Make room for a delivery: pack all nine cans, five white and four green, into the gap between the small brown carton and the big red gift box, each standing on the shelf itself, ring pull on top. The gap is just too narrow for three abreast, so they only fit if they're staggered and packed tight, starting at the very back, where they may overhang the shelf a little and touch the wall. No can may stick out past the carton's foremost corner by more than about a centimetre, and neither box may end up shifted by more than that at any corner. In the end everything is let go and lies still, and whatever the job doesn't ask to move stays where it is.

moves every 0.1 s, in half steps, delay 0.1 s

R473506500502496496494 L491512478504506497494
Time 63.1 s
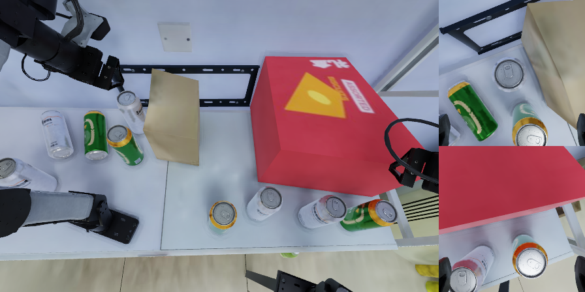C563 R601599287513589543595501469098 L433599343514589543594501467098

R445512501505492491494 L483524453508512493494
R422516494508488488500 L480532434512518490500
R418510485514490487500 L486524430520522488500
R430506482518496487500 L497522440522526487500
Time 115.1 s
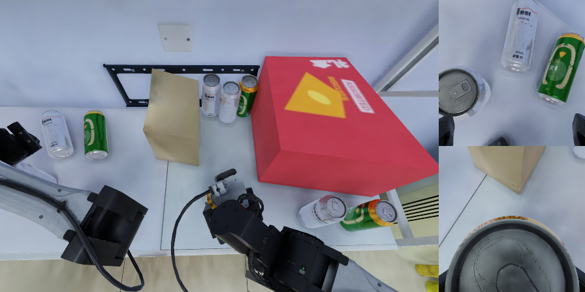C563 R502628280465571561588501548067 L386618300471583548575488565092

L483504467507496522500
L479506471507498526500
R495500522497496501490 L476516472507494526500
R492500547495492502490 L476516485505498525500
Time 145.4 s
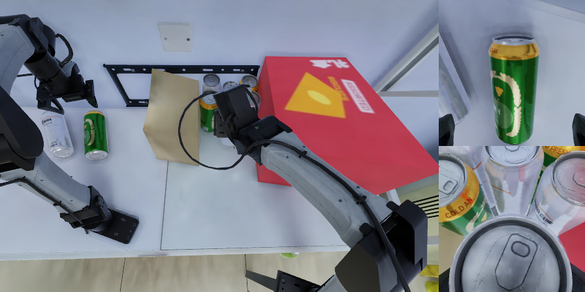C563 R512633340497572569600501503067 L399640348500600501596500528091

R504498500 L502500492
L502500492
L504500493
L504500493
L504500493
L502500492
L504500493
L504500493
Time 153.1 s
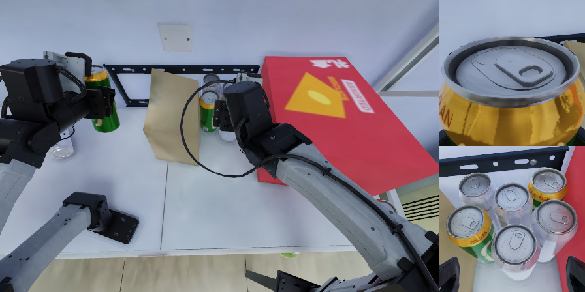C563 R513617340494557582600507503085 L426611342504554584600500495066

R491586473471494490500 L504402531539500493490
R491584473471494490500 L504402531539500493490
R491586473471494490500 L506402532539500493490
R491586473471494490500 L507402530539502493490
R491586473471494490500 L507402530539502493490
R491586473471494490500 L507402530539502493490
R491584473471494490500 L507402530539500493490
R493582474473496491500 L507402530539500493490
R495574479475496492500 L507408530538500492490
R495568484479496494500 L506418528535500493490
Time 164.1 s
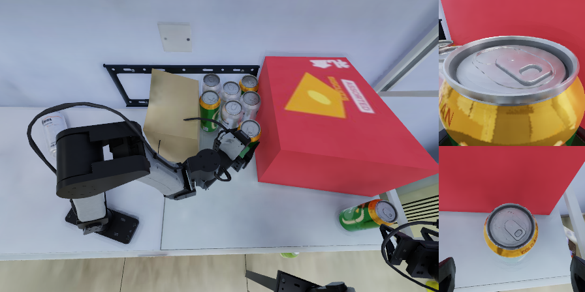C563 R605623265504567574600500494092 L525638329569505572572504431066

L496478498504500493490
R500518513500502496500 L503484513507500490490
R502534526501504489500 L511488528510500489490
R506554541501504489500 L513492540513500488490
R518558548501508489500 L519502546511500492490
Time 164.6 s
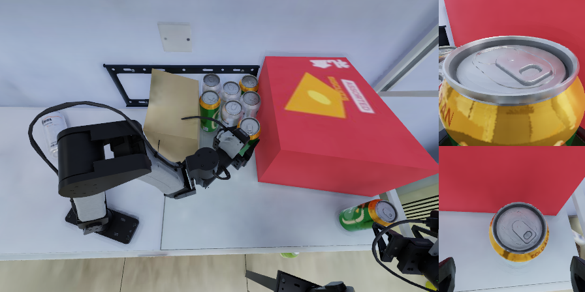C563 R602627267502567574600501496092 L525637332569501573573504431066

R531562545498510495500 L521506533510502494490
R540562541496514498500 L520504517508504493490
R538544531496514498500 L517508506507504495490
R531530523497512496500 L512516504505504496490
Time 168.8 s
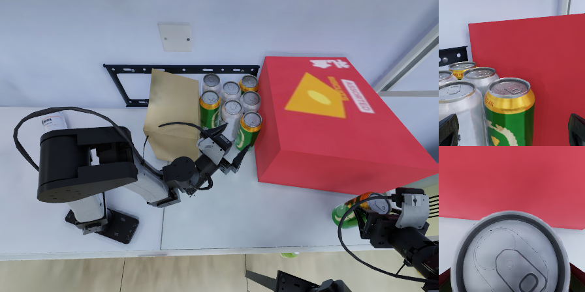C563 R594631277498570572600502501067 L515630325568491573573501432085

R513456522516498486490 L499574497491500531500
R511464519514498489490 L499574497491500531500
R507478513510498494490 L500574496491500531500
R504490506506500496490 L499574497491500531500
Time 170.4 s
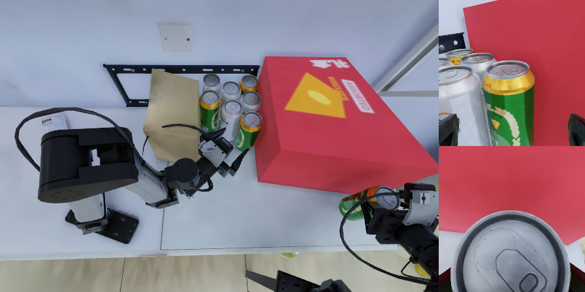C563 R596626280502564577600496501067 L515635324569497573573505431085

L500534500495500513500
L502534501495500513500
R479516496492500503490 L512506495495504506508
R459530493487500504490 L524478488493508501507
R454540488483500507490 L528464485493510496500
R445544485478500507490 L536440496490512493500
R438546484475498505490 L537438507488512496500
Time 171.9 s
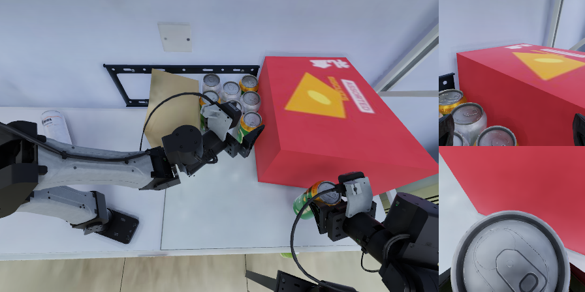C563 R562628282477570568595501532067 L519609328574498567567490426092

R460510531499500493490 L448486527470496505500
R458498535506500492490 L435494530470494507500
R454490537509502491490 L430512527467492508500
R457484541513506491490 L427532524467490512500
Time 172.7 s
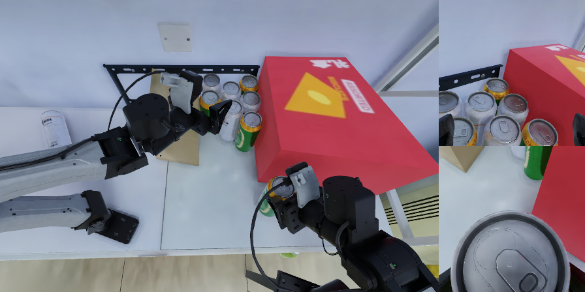C563 R538631286464572559587503549067 L498604337565512575575476438092

R446474558520516492490 L421534523470486510500
R469474552519518494490 L444526512476490508500
R474472561522522493490 L445524510474492507500
R469472570522522493490 L442522513471490508500
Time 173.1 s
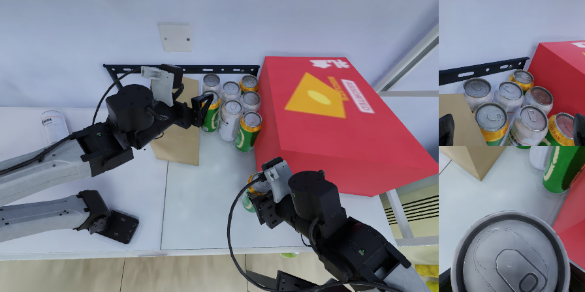C563 R527631288463573558585502552067 L487606341558521578580472447092

R455474580522522491490 L425512520472486506500
R446478585521518495490 L419504517470484505500
R450478589519518498490 L421510509470488507500
R454480595518516500490 L422520507464490509500
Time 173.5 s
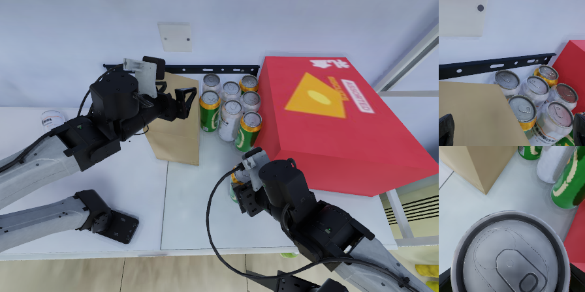C563 R517632295465573559586500552067 L475607346550530581586470459092

R476476578519516498490 L449522499471494508500
R481476580521510499490 L454530497469496509500
R484476588521504499490 L450534497465496511500
R478478605521500499490 L435534505462494512500
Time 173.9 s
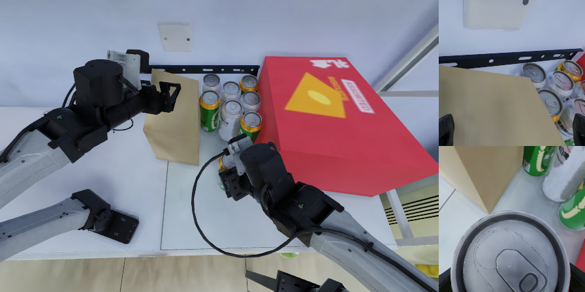C563 R509633303464572559586501552067 L465609348543541580589469468092

R477480616524494501490 L424530504458490512500
R478478617526490502490 L424534495456492511500
R479478606525488504490 L431530490458494508500
R480484593523490503490 L427530485457494505500
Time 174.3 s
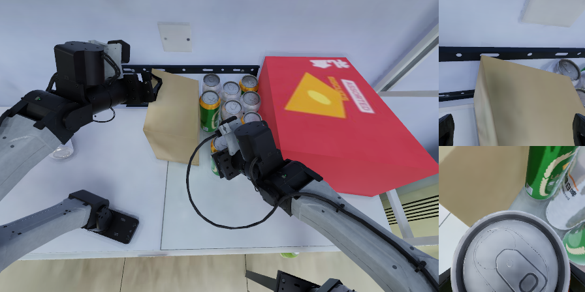C563 R504635317458570558583503556067 L451611352533555577593469482092

R480492579521492502490 L426532482455494504500
R484496566520496501490 L436528481460494504500
R498484553519502498490 L438530477458496503500
R512470542521508497490 L436532476458494503500
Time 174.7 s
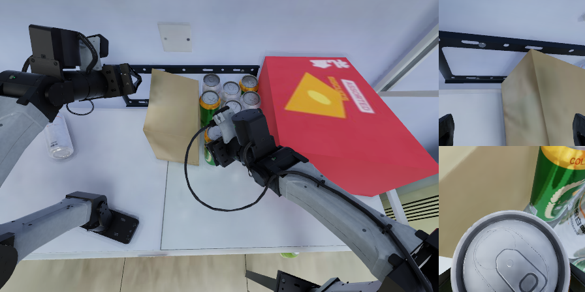C563 R499637325452567556578504562067 L438614353525567570595469496092

R519458537522510496490 L435530478462494501500
R519458537522510496490 L435534478460494500500
R520460535522512496490 L434536475460494500500
R520460535521512497490 L438532477462494499500
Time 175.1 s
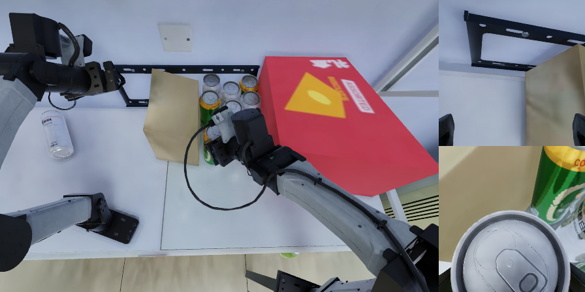C563 R499638325452567556578504563067 L425617353518578560595471508092

R520462535520512497490 L438534473462492499500
R520462535520512497490 L436534472462492499500
R520462535520512497490 L431532472462492501500
R520462535520512497490 L428536470460492500500
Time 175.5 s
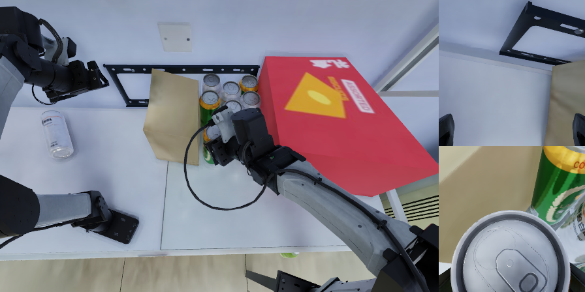C563 R499637325451566557578504563067 L413622353513586549595475519092

R520462535520512497490 L427536467458490499500
R520462535520512497490 L429536464459490497500
R520462535520512497490 L429534464459490497500
R519464532518510496490 L428534461459492497500
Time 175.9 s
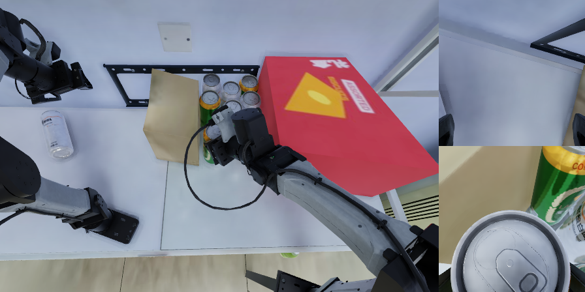C563 R499637326452566557578503562067 L399627352509593537593479530092

R516470526515510497490 L434530462461492498500
R511478514510506498490 L432532461461492498500
R506486505507504499490 L432530461461490498500
R505490503505504498490 L434528462461490498500
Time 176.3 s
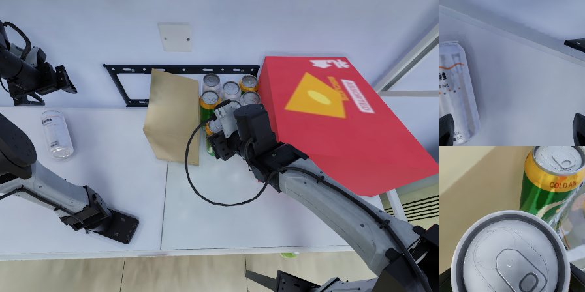C563 R501634329454563562580499560067 L386631351505597524592485538092

R505490503505504498490 L437530461461490498500
R505490503 L447528459463490497500
R506490501 L456526459466490496500
R506492501 L468520461469492495500
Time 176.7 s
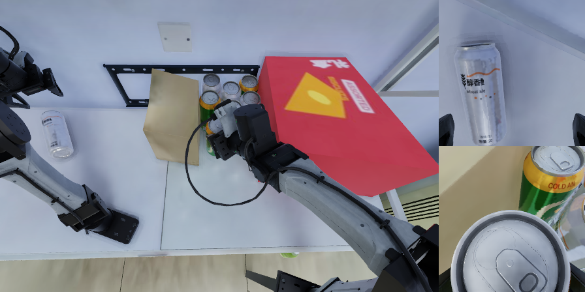C563 R501634329454563563580499560067 L374635351502599513589492544092

R504492500 L477518466473494495500
R504492500 L483518471478496495500
R504490500 L487518473480496494500
R504492500 L490516475482496495500
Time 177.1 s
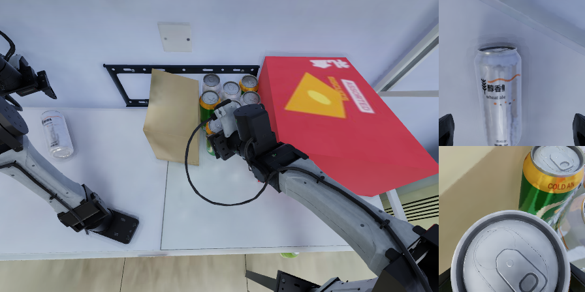C563 R501634329454563563580499560067 L369638351499600507588497547092

R504492500 L491514478484496496500
R504492500 L493514478485496495500
R504492500 L500510473484494492500
R504492500 L507508468483492489500
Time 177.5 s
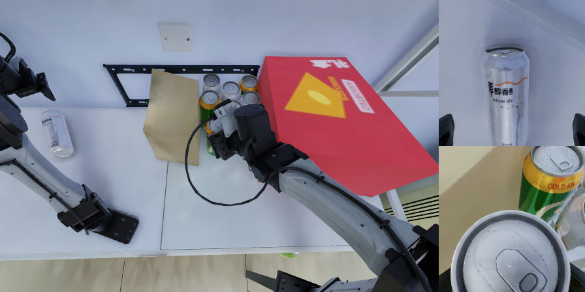C563 R501634330454563563580499560067 L367640350498600505588499548092

R504492500 L510506467483492489500
R503492499 L511504470485494490500
R503494499 L511504470485494490500
L511504470485494490500
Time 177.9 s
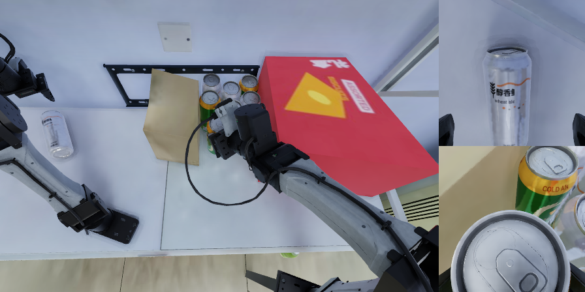C563 R501633330455562564581497559067 L366640350498600504588499548092

L511504470485494490500
L511504470485494490500
L510504471485494490500
L509504473487494491500
L511504479488496492500
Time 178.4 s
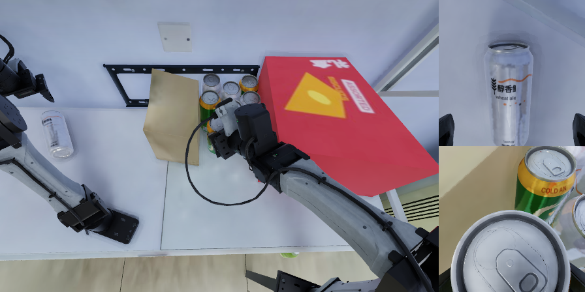C563 R501633330455562565581497559067 L366640349500600502587499549092

R501504498 L512504481489496495500
R501506498 L511504483491498495500
R501506498 L510504485491498495500
R501506498 L510504485492498494500
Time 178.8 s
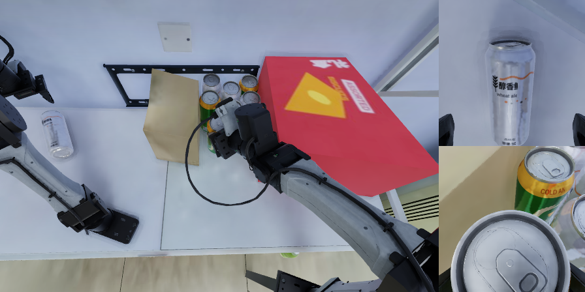C563 R501632330455562565581497559067 L366640348500600501587500550092

R501506498 L510502485492498494500
R501506498 L512504486492498494500
R501506498 L512504486492498494500
R501506498 L511504488492498494500
R501506498 L511502488492498494500
R501504498 L511502488492498494500
L509502487494498495500
L512502486494500495500
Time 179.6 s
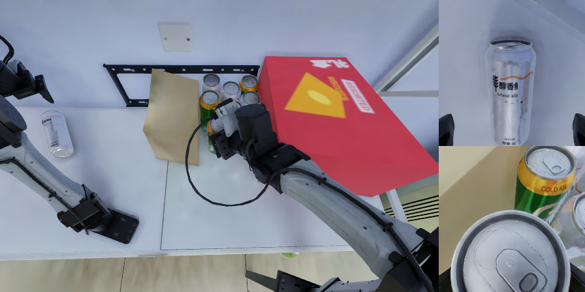C563 R502633330456562565581497559067 L366640348500600501587500550092

L512504486494500495500
L512504486494500495500
L512504486494500495500
L512504486494500495500
L512504486494500495500
L516512472492504494500
L520518461493508492500
L516544463489506490500
L507554481492504494500
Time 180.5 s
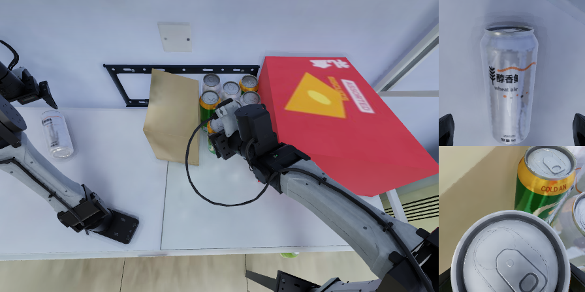C563 R502633330456562565581497559067 L369644344504600495587499550092

L501554498496504498500
L500568504495504497500
L500584504493502496500
L499574506493502496500
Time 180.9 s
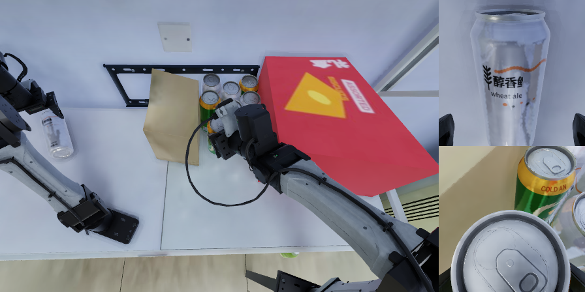C563 R502633330456562565581497559067 L370653342507599491587498550092

L500570504495502497500
L498562508496502498500
L500554504
L501546503
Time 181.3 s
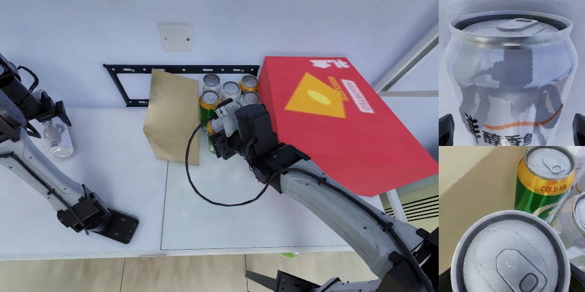C563 R502633330456562565581497559067 L370663341510599488587498550092

L495520511501502503500
L486500522505502507500
L487496520504502505492
L491496518504502505492
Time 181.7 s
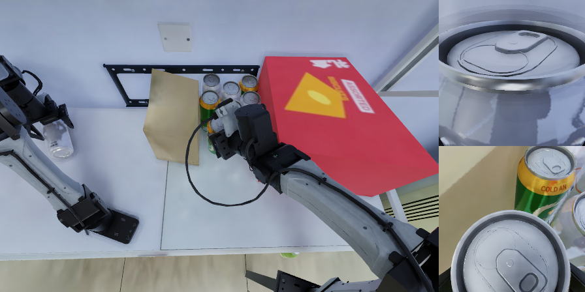C563 R502633330456562565581497559067 L369666342509599488587498550090

L494500512501502503495
L498502508
L499502506
L499502506
L497502505500500500460
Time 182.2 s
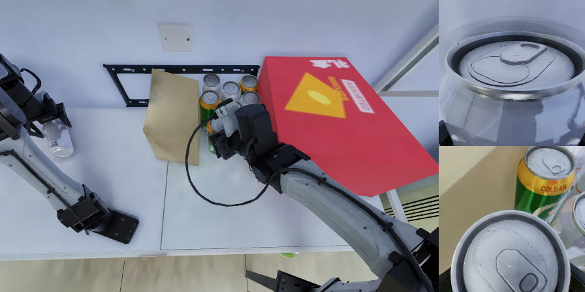C563 R502633330456562565581497559067 L368666343508599489587499549084

L495502504500500500460
L494500504500500500460
L495502504499500502460
L507504495496502498460
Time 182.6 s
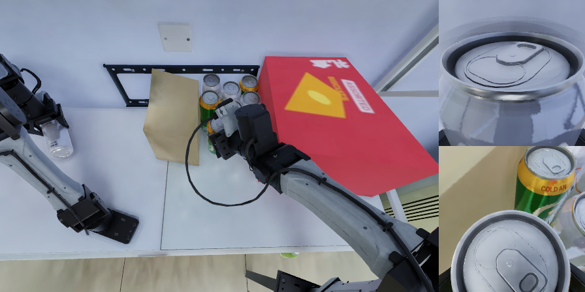C563 R502633330456562565581497559067 L368666343508599489587498549066

L519506485491502495490
L518476491496502498490
L520448497504502500490
L519418503510502503490
L521410504512502504490
R483508507500496504490 L527388514525504513490
R466516514500492509490 L532378525539504520490
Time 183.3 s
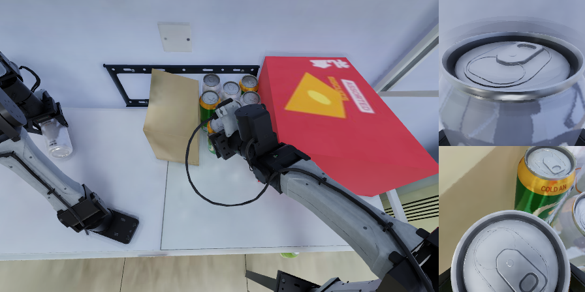C563 R502633330456562565581497559067 L369662343507599491587499549066

R466516514500492509490 L528398523537504516490
R464520527503492508490 L531402527541504516490
R462522535504492506490 L527408534545504518490
R466518532504494506490 L522426531537504515490
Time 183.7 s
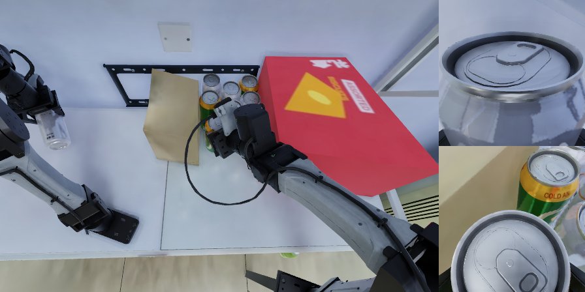C563 R500634331454560565580498559067 L373650345498600506589499546066

R474524525502494505490 L526410538545506518490
R483530516501496503490 L526400547554506521490
R486540511499496502490 L535390547562508525490
R489556503496496500490 L540376550568510526490
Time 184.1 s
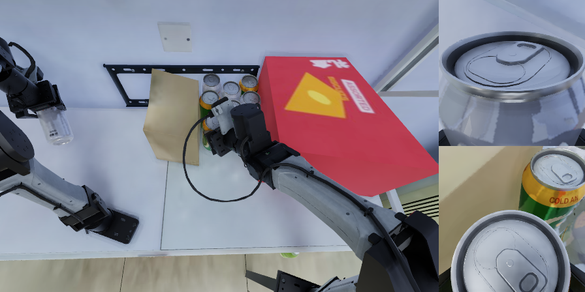C563 R498636334453559566580498560067 L378642347492598520590499543066

R491566500494496499490 L540370554572512526490
R493570496492496498490 L539370556574514527490
R492560498492496498490 L524396550560510519490
R496564494490496497490 L529394549560510519490
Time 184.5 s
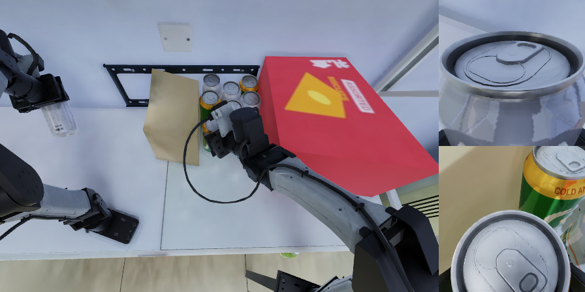C563 R498640334453559566580498560067 L386631349485590542593498537066

R500578487485496495490 L535388547564512519490
R501578485484496492490 L532394543560510519490
R505580482480496490490 L539378538568512521490
R507584481478498486490 L541368539574512522490
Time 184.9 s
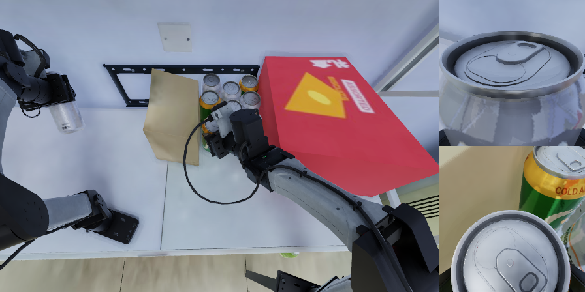C563 R498640334452557566580498560067 L392626349484582555595498532066

R510584480478498486490 L533380537566510520490
R511576474476498485514 L537370532569512519490
R515570467476500485509 L540364532575512520490
R509544469479498489508 L554360525580516519490
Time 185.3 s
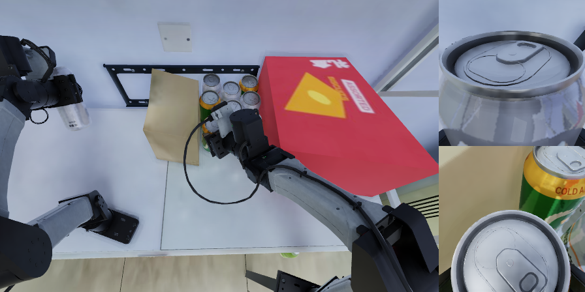C563 R498640334452557566580498560072 L400620349484571568597498525066

R507522468482498491500 L568354521582518515490
R507530470480498490500 L542360528572512512490
R507550470477498488500 L517372533561504509490
R518558455477496488500 L496386534553498507490
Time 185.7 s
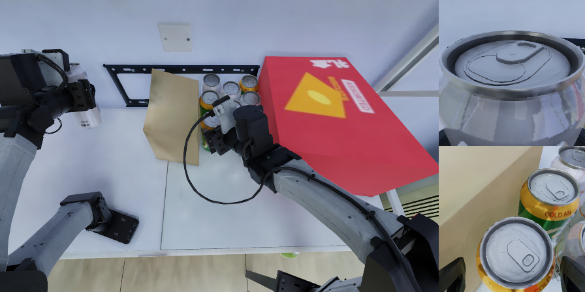C563 R498631335450552570580497560076 L410615347490559580599498514066

R529560443479496489500 L493394532548498507490
R533558440480496490500 L493398530546498506490
R531554448480498490509 L494396529546500508490
R524562458480498487509 L494396529546500506490
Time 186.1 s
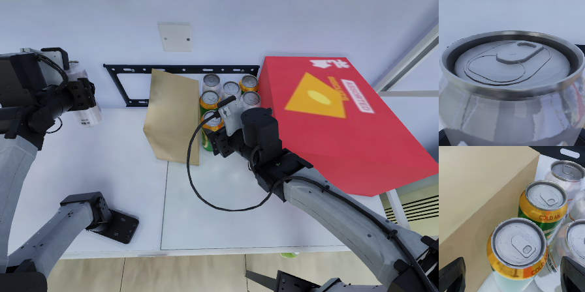C563 R500625331449547572580496559078 L410615348489557581599498514066

R522574462476498485506 L496396529546500508490
R521582463474498485500 L496396529546500508490
R520584465474498485500 L496394529546500508490
R519586467474498485500 L496394529546500508490
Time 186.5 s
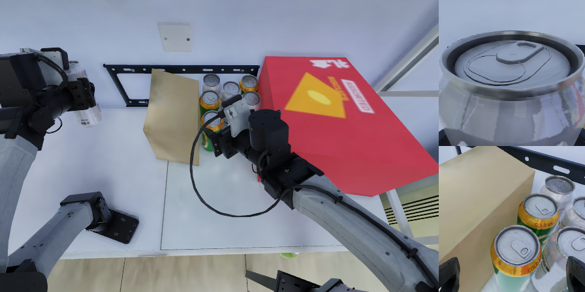C563 R501620328448543574580496559085 L410615348489557581599498515066

R520586470474500485500 L496394529546500508490
R519586472472500484500 L496394529546500508490
R519586472472500484500 L496394529546500508490
R515592474471498483500 L496398529544500507490
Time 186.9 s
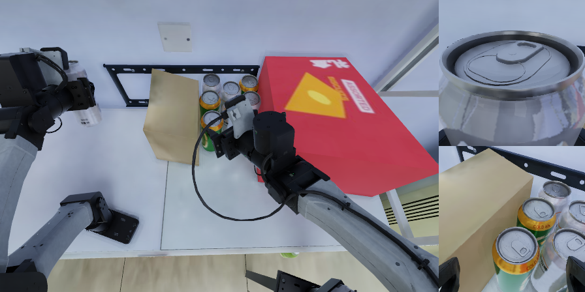C563 R502617327447540575580496559085 L410614348489556582599498515066

R515600476469498482500 L495404527542500506490
R514608478469498482500 L496416525536500505490
R514610478467498481500 L497426523531500505490
R514610478468500479500 L498432521529500504490
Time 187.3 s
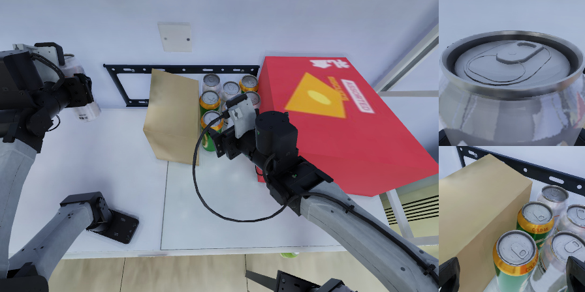C563 R502616327447539575581496559085 L410610349488551585599498515066

R514606478470500480500 L498432521528500503490
R514606478469498482500 L497432523528500503490
R514606478469498482500 L498432521528500503490
R513604480469498482500 L498432521528500503490
R513604480469498482500 L498432521528500503490
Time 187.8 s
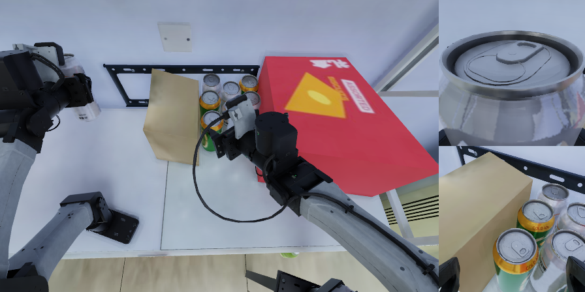C563 R503616326447540575581496559085 L410610349488551585599498515066

R513604480469500482500 L497432523528500503490
R513604480470500480500 L498432521528500503490
R513604480469498482500 L498434521528500503490
R513604480469498482500 L497440519525500504490
R513604480469498482500 L497442519525500504490
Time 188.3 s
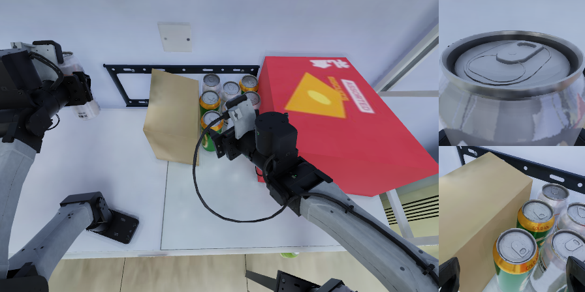C563 R503616326447540575581496559085 L410609349488549586599498515066

R513604480469498482500 L497444519523500503490
R513604480470500480500 L497444519523500503490
R513604480470500480500 L498444517523500503490
R513604480469498482500 L498444517523500503490
R513604480469498482500 L498444517523500503490
R513604480469498482500 L498444517523500503490
R513604480469500482500 L498444517523500503490
R513604480470500480500 L498446517523500503490
R513598480471500483500 L497454514519500503490
